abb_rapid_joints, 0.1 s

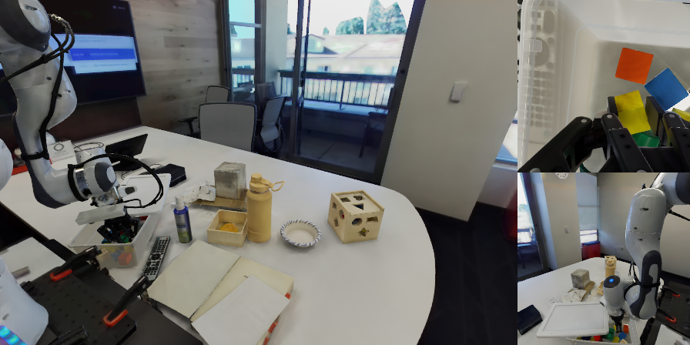R joints 45 43 -11 -138 -14 171 10, 353 199 40, -3 -23 -97, -62 77 -16, 33. Camera -8 -532 643, 78 45 -44, 49 -87 -1
MoveAbsJ [44.8,42.6,-11.3,-137.6,-13.8,170.9,10.2], vmax, fine, tool0;
g_MoveTo 33.4;

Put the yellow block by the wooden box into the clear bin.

MoveAbsJ [45.2,41.8,-12.2,-138.5,-15.4,170.9,11.1], vmax, fine, tool0;
g_MoveTo 7.6;
